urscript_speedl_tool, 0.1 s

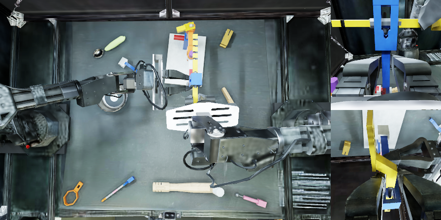R 61 563 73, -5 89 45, -100 -3 -5, 12. L 57 618 124, 100 -1 -1, -1 8 -100, 12. Camera 855, -2 100 8, 100 2 0

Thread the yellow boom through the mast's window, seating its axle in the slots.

speedl(in_tool([-0.003, -0.002, -0.006, -0.52, -0.01, 0.22]), a=5) # right
rq_move(255) # right
speedl(in_tool([0.000, 0.000, 0.000, 0.00, 0.00, 0.00]), a=5) # left
rq_move(255) # left
